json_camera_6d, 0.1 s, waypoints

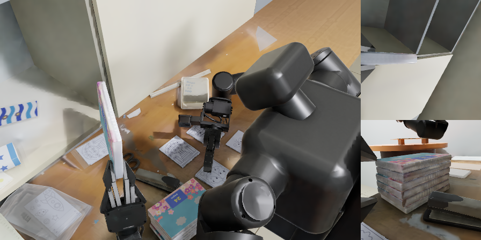R 89 150 1083, -19 90 -39, 6 41 91, 52. L -125 94 665, -11 -98 -18, 94 -17 29, 18. Camera 986, 0 -69 -72
{"right": {"position": [0.089, 0.150, 1.083], "rotation": [-0.980, -0.147, 0.136, 0.065, 0.408, 0.911], "gripper": 0.052}, "left": {"position": [-0.125, 0.094, 0.665], "rotation": [0.316, 0.137, -0.939, 0.942, -0.165, 0.293], "gripper": 0.018}}

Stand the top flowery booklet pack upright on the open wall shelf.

{"right": {"position": [0.089, 0.150, 1.084], "rotation": [-0.978, -0.155, 0.141, 0.067, 0.410, 0.910], "gripper": 0.053}, "left": {"position": [-0.129, 0.091, 0.661], "rotation": [0.308, 0.153, -0.939, 0.943, -0.180, 0.280], "gripper": 0.000}}
